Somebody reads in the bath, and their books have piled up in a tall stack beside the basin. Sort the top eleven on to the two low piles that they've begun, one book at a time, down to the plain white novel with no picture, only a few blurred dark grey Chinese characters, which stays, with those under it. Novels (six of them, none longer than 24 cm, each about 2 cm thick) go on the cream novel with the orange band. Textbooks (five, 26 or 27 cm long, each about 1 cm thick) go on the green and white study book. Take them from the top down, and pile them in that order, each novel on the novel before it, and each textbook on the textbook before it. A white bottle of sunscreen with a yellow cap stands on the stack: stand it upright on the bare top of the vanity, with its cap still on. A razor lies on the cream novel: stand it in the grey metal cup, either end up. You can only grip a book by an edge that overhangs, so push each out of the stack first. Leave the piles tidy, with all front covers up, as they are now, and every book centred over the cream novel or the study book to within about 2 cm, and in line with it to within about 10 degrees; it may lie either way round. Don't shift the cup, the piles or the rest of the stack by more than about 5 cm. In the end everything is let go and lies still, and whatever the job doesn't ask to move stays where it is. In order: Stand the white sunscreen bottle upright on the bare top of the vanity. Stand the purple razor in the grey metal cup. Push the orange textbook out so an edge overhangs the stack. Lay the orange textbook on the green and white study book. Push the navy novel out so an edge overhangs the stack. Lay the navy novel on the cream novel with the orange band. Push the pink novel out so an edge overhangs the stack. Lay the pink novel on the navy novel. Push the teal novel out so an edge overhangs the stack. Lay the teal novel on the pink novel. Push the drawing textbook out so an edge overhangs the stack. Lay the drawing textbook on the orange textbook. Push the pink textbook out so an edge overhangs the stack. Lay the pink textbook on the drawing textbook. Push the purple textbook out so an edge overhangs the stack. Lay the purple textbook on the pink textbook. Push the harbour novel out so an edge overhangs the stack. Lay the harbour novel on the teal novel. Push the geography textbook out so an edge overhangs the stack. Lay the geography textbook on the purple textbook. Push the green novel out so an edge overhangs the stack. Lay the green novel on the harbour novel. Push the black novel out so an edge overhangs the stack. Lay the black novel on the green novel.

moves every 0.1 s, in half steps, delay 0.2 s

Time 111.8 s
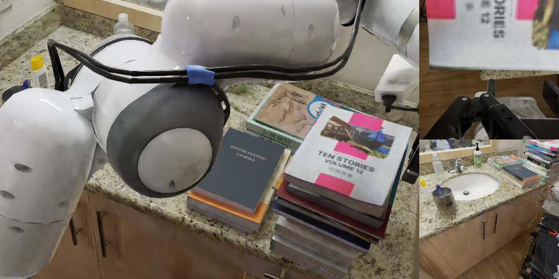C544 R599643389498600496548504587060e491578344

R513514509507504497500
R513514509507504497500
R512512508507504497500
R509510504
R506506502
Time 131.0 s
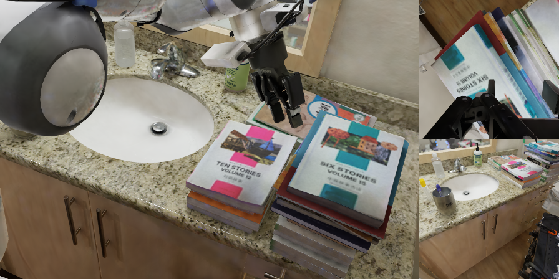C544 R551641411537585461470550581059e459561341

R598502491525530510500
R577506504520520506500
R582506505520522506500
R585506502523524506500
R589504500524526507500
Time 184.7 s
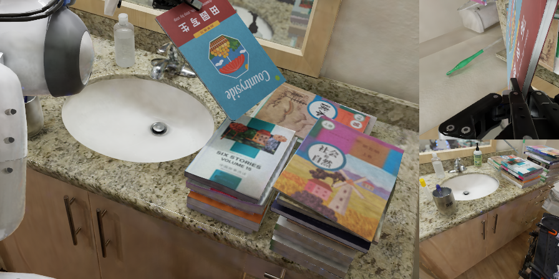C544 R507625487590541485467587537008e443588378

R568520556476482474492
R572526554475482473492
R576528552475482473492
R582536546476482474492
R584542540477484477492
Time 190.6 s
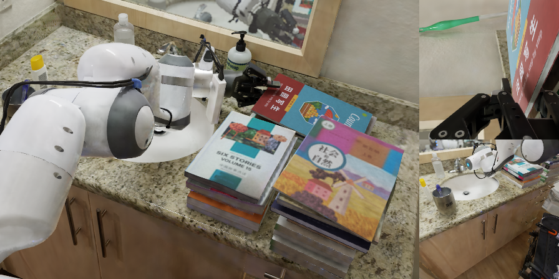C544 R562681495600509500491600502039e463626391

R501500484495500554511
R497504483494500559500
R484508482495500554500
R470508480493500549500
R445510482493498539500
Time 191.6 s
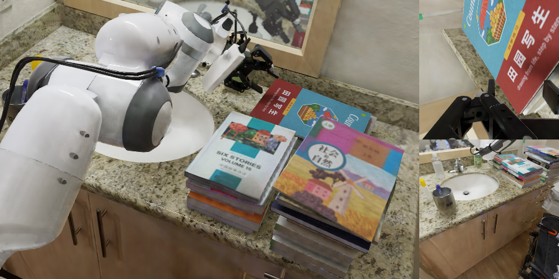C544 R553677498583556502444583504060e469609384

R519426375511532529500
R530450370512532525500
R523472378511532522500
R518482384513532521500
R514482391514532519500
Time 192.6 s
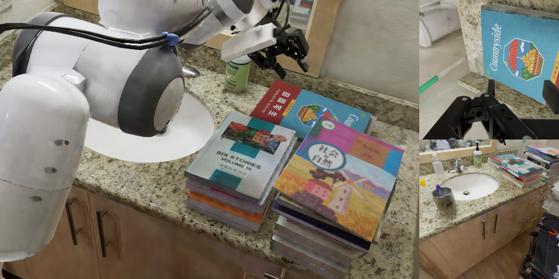C544 R566653470565575493433562542060e474585367

R531488398519530518500
R532492399518530517500
R519502419513522513500
R521504423514524515500
R527506421516528516500
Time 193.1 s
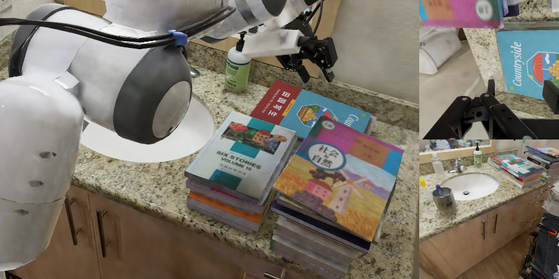C544 R576647456557582492437550560060e477579360

R530506421518528517500
R541502419519532518500
R546500418523536520500
R533502433518530517500
R540500438520532516500
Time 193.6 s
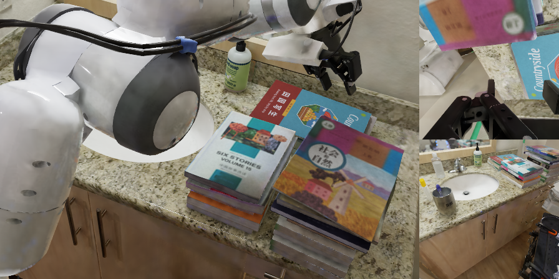C544 R584646445549587493445537575060e480577355

R544498443524536519500
R532502456519528515500
R541502453520532516500
R546508454521534519500
R535512463516528516500
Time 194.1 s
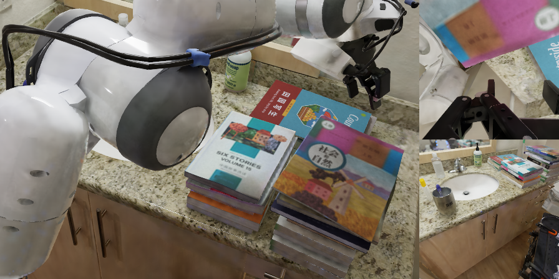C544 R594643435541591497457522588060e484577350

R531532465513526516500
R520546470509522516500
R514554476509520516500
R512548479507516512500
R506544485504512508500
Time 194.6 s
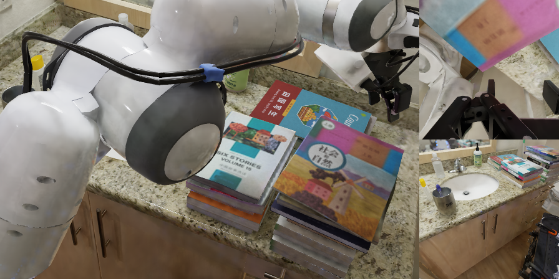C544 R600646429534594501469510595060e488579349

R500540490503508507500
R495538494501506506500
R492538494501504506500
R490538493501504506500
R490540490501504506500
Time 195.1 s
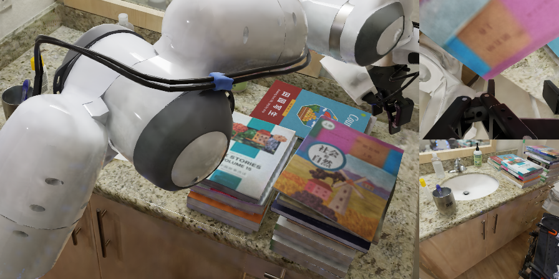C544 R602651428532595501472508596060e490581349

R488540489501504506500
R489534488499504504500
R487528487499504504500
R487522487501504503500
R487520487
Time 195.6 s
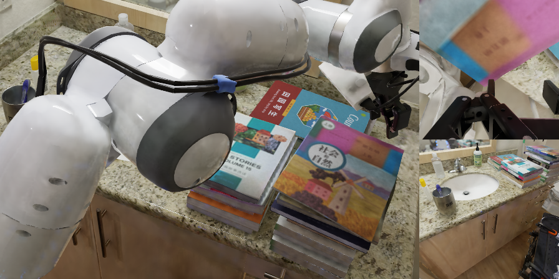C544 R602654428532595502472508596060e490581349

R487520487499504504500
R487518484499504504500
R487514487
R488508492
R489500495
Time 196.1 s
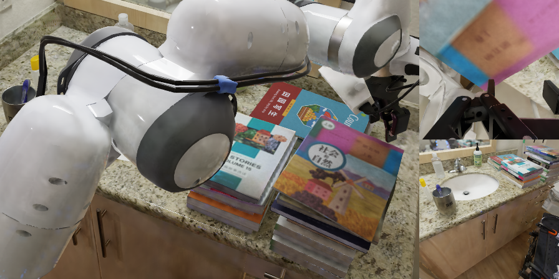C544 R602656427531595502473507596060e490581349

R491496499
R493494500
R497496501
hold
hold
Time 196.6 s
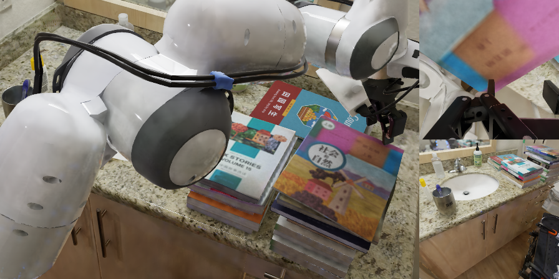C544 R600656427531595502474507596060e490580349

R503504499
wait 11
R503512502
R503524502
R502530501
R501530498
R495520489
R490512479
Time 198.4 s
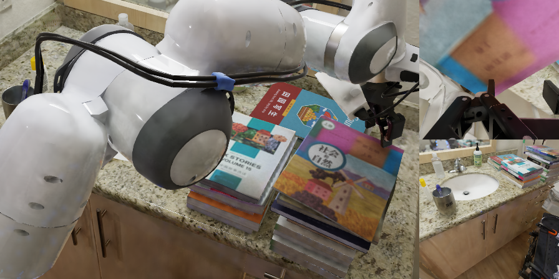C544 R601659427531595502473507596060e489580349

R478514461
R468514444
R457514428
R448514416495502504500
R444514419495502504500
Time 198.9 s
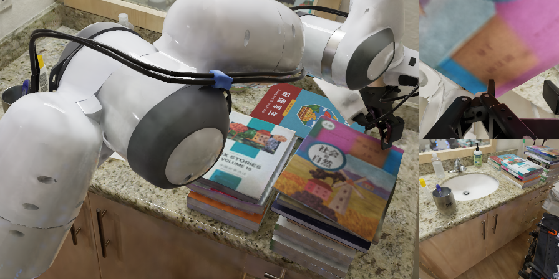C544 R600659425533594504473506596060e488578347

R445514421494502505500
R452510436496502507500
R460506449496502507500
R472478474499512512500
R485448494503520517500
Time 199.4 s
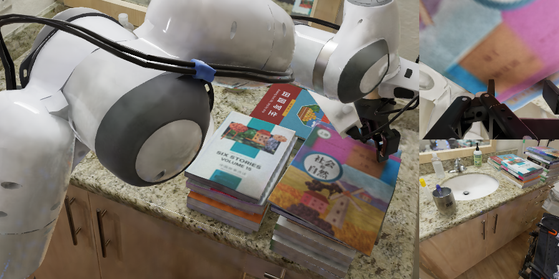C544 R596659416532595503475506597060e483572342

R478436485507532522500
R475426476510540524500
R460444451511546527500
R447460432513548528500
R436474420513548531500
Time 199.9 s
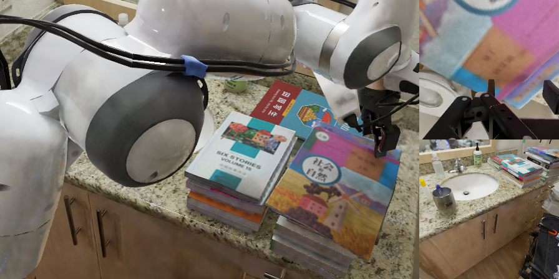C544 R592651413522597504493498600060e482570340

R428482415513548531500
R419484409513550531500
R415484408513550531500
R411484410514550529500
R410484412514548529500
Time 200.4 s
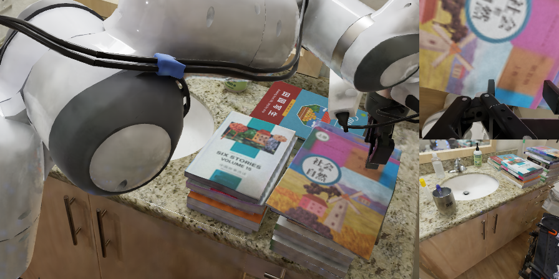C544 R585648400507599510525489596060e477566333

R412486416513548531500
R416486421513548531500
R422488430515548532500
R427488436516548530500
R433490442516548530500
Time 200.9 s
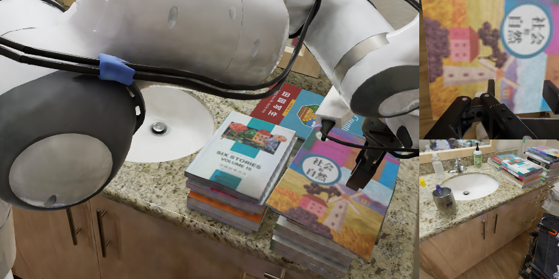C544 R574646385494598521558486580060e469560325

R437490447516548530500
R440492452515548532500
R444492457515548532500
R448492462515548532500
R451492465516548530500
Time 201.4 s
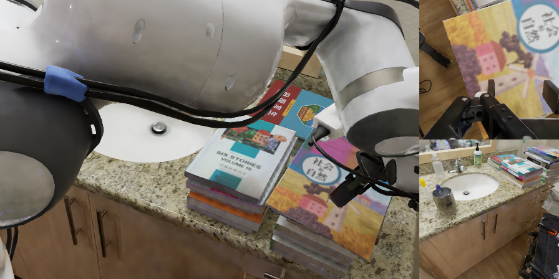C544 R569646377487593533580490560060e465558320

R454492469516548530500
R456490472517548531500
R458490474517548531500
R460490477517548531500
R463492480517546531500
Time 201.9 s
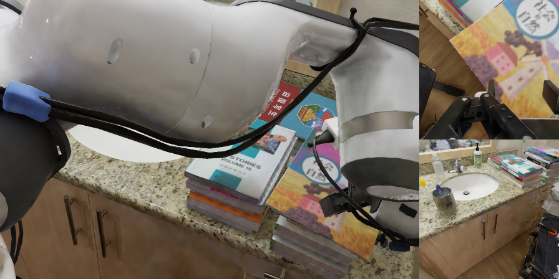C544 R566646371486587548595499531060e462557316

R464492482517546531500
R467492485517546531500
R469492486517548531500
R473494486517546531500
R475494488519546532500
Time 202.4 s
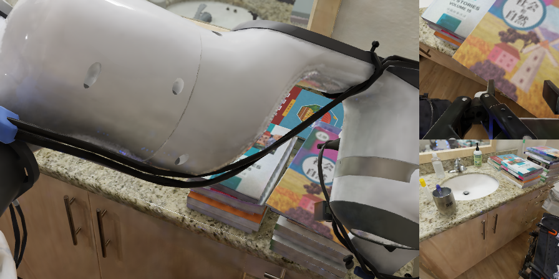C544 R564647366488577562599516499060e459556313

R477496487519546532500
R477498487518546534500
R479498488520544535500
R479498488520544535500
R481500489521542536500
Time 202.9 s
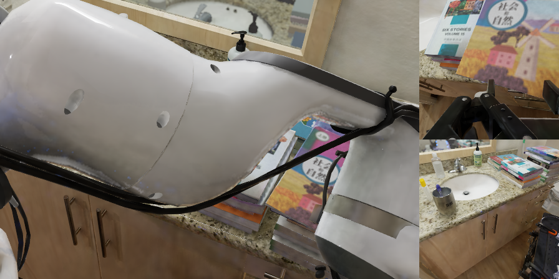C544 R563648363493567574589537474060e457556311

R479500488523540537500
R478502490525536538500
R478502490528534541500
R478502493531530543500
R480504494532526546500
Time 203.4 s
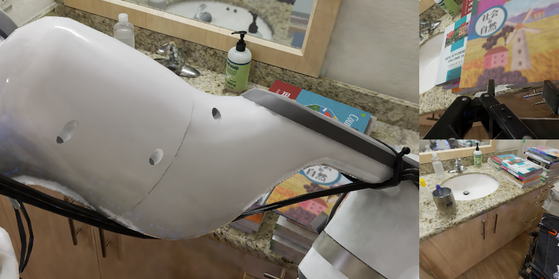C544 R563650359500557582572557460060e458556310

R483508493533522547500
R486512493535518548500
R487516494538514547500
R490518493539510546500
R492520494539508546500
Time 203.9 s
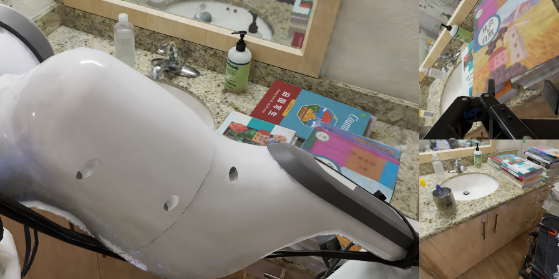C544 R561653356502540592547581464060e463557309

R495518494541506547500
R497516493541506547500
R502516494542506545500
R503514502540504544500
R504512512540504541500
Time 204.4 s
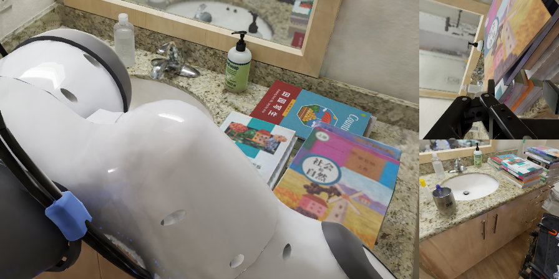C544 R559659354502517599520596483060e476562311

R505504535529500532500
R506494552521498522500
R505486549514494512500
R503478553510492507500
R501476549507494504500
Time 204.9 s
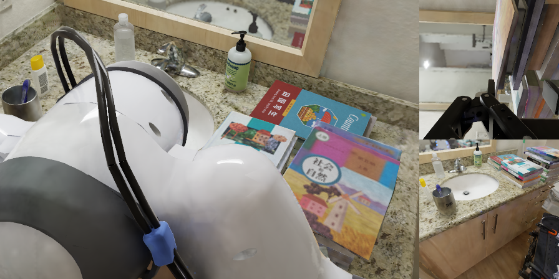C544 R559663358505502600502600498060e486567312

R502476547505494503500
R500480539503494502500
R500482536503496502500
R500484532
R500484532
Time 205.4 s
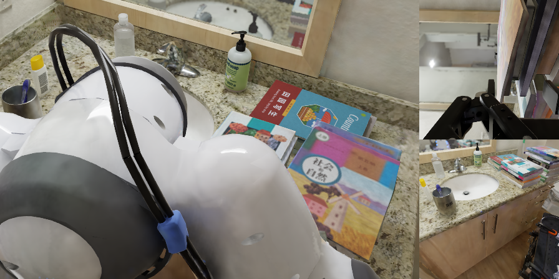C544 R560661365504499600502600501060e486567314

R499486533
R498486535
R496486534
R496486527
R495486521
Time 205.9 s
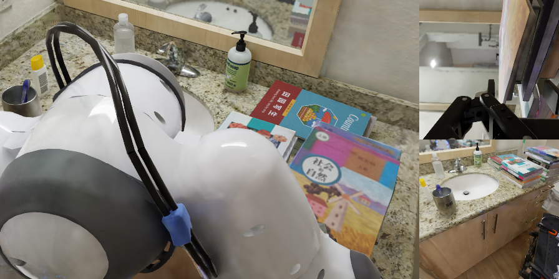C544 R560661368504499600502600501060e486567315

R496484517
R497484515
R495484514
R497486512
R497488508
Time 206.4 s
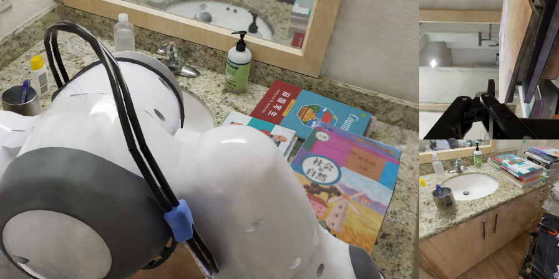C544 R560661369503499600501600501060e486567316

R498494503
hold
hold
R496504499
hold
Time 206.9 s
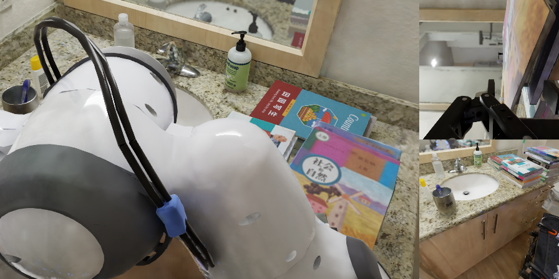C544 R560659371503499600501600501060e485566316

hold
hold
hold
hold
R503500502498498499460
R505500506498498499460
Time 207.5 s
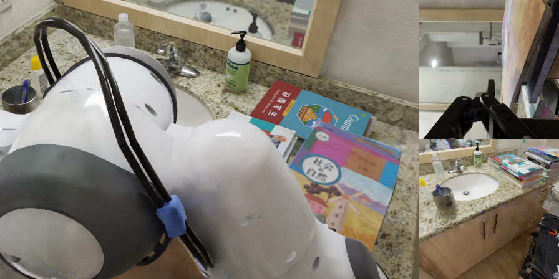C544 R560659371503499600500600501060e485566316

R505500506498498499460
R505498506500498500460
R504498505500500500463
R505498503500500500474
R505498503500500500484
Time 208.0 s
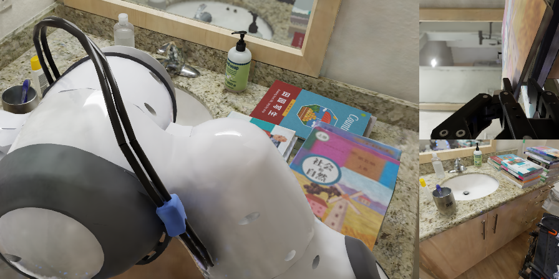C544 R559659371502499600500600501016e484566316

R505502503500500500493
R499474504497496501493
R495448504497492501492
R479426517490478500492
R462410525484464502492
R451410532480454501492
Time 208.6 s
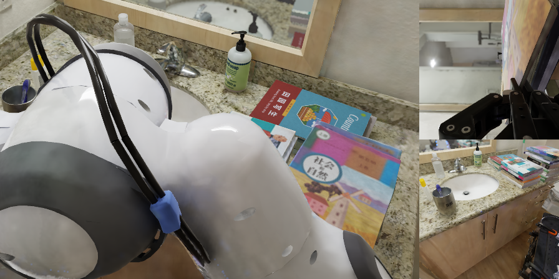C544 R559657372500500600499600500007e482565316

R448418537476448500492
R447428539476446500492
R447436539476446503492
R446440536477446501492
R447444532479444503492
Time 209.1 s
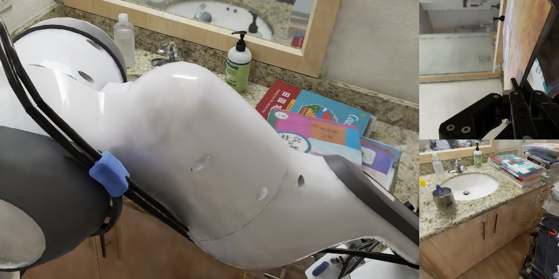C544 R550644380472515595501599484007e475561316

R449448528478444500492
R453452526478444500492
R459460525478444497492
R462466525479442495492
R465474522477442494492
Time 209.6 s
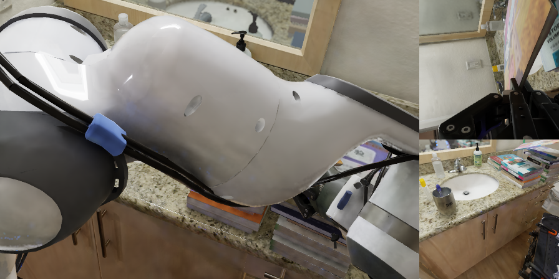C544 R540635389445529578511595472007e474561320

R468480522477442494492
R474484521478442493492
R475486519478444493492
R479488517478444490492
R480490515478444490492
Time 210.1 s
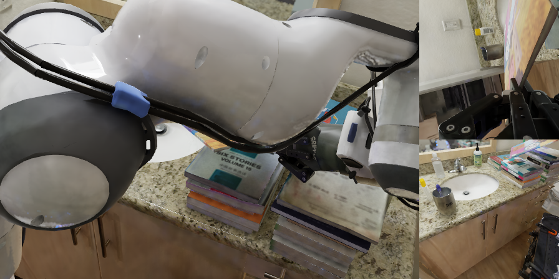C544 R532632396427544552529589466007e476563326

R483490515478444490492
R484490516479444488492
R485494514479444488492
R488494514480444487492
R489496512480442487492
